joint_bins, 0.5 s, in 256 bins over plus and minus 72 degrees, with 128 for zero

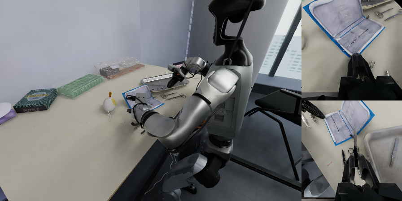R joints -18 -38 -6 -32 -3 71 66, 277 -156 67, 48 51 -71, 72 -70 -1, 8. L joints -34 58 -40 -4 -41 22 -31, 302 84 12, 38 -70 -60, -88 -48 0, 0. Camera -26 552 442, 44 -73 -53, -86 -52 0

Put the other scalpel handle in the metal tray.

114 124 112 178 124 113 120 0 128 128 128 129 128 128 128 0
